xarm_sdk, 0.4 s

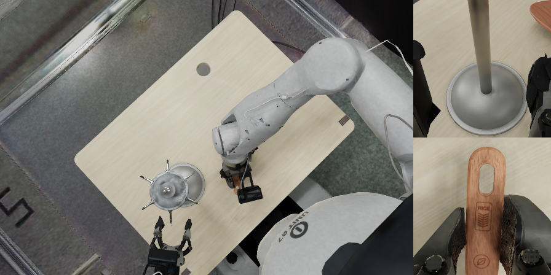R 222 -12 57, -43 25 -87, 49 87 0, 23. L 272 195 207, 65 -74 -18, -76 -65 -5, 65. Camera 298 52 1082, 9 -9 -99, -69 -72 0
right.set_servo_cartesian([221.9, -11.7, 56.5, 179.8, -29.8, 150.7])
right.set_gripper_position(166)
left.set_servo_cartesian([271.5, 195.3, 206.8, -164.7, -79.3, -64.4])
left.set_gripper_position(460)

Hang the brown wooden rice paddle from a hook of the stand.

right.set_servo_cartesian([226.9, -11.4, 78.9, 174.9, -36.0, 149.4])
right.set_gripper_position(0)
left.set_servo_cartesian([271.5, 195.3, 206.7, -164.7, -79.4, -64.5])
left.set_gripper_position(470)
